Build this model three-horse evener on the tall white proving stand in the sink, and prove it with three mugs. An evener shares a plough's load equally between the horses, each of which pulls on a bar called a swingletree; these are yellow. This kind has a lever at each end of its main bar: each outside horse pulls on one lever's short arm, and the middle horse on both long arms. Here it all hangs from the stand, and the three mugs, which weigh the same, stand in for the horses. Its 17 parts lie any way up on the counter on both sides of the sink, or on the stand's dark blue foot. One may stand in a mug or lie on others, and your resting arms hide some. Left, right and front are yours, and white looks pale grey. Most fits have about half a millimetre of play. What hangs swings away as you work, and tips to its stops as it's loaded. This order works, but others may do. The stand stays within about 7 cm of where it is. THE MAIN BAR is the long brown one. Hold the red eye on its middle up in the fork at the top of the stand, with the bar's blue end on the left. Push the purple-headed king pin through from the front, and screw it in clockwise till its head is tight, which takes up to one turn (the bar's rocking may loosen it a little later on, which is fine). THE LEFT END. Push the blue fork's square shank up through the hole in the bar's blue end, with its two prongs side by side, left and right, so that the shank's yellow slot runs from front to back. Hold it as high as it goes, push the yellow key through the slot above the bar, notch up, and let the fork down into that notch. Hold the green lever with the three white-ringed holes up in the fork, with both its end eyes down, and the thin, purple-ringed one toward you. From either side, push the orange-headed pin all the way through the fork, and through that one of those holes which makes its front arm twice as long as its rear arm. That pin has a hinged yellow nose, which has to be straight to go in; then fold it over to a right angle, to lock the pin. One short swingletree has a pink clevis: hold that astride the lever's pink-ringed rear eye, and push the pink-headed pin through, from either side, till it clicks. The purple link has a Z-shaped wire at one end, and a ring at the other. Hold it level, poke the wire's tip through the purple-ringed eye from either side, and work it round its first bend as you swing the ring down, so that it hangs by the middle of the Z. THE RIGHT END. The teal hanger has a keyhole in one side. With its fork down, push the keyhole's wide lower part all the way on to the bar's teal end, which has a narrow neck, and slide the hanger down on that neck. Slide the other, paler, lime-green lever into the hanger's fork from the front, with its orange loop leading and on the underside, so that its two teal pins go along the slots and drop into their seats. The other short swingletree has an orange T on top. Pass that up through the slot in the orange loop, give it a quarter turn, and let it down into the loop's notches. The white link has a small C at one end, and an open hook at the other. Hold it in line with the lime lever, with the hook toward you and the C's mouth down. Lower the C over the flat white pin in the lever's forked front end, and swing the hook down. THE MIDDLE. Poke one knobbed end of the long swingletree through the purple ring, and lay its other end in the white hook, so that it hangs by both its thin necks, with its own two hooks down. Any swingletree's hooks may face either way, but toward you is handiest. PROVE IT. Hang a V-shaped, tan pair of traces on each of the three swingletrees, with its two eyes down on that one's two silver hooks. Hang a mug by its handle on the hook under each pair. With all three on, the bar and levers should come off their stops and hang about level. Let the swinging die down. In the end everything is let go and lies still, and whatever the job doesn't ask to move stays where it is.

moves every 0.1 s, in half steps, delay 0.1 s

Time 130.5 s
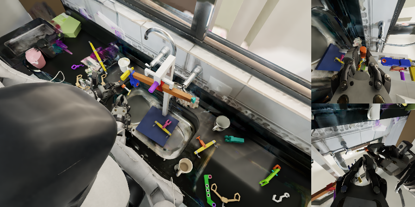C564 R456698356515503599401492515000e508700241 L456694373579516559519402501017e349623340

L493502483510500490490
Re472520476 L495490484519500489490
Re465526469 L496496481516500491490
R502510499 L499502488506502495490
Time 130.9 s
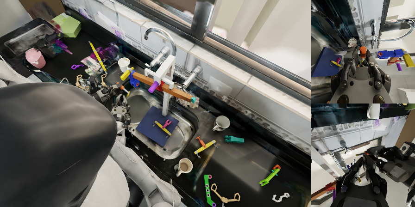C564 R456697356515502599401492515000e506702239 L456691369580501560510401489017e350629341

L499502491506502495490
L499494491511500495490
Re463522470 L499498488509500496490
Re455524466 L499498488508502494490
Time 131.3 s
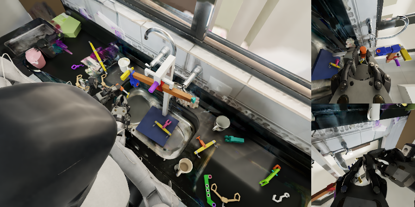C564 R456698356515503599401492515000e504703237 L455690367580494560505402483017e353631343

R503508498 L499498491510502493490e502520503
L497498492511500495490e500522500
L496500498
Re477510482
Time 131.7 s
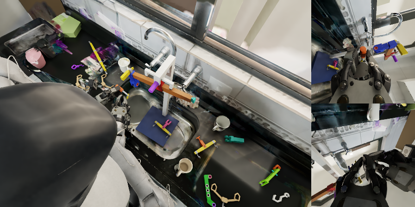C564 R456698356515503599402491515000e499705234 L455689365580486558501403476017e354634344

Re478510484
hold
hold
hold
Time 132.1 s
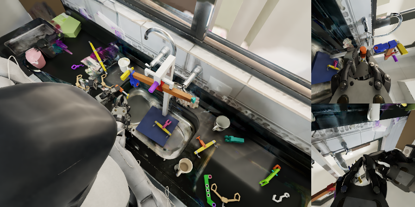C564 R456698356515503599402491515000e497706232 L455689365580486558501403476017e354634344

hold
hold
hold
hold
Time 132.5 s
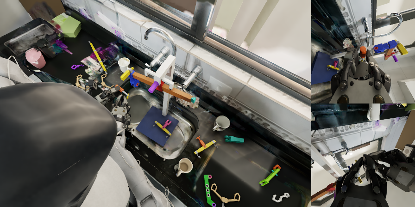C564 R456698356515503599402492515000e497706232 L455689365580486558501403476017e354634344

hold
R504500499498498501500
R510502497497496502500
R517506493
R519508489e490510473
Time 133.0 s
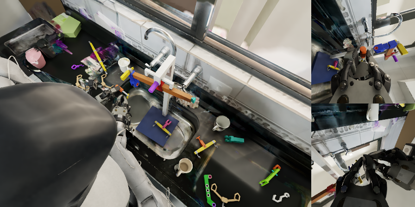C564 R457698356513504599401490513000e497707231 L455689365580486558501403476017e354634344

R518508487e485512469
R519512486
R514508492
R514506495
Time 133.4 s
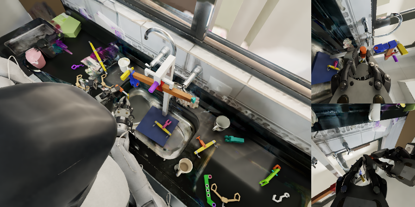C564 R460699354513505599401490513000e497708227 L455689365580486558501403476017e354634344

R514504495
R514504495e493506483
R514502495e490506483
R515502494
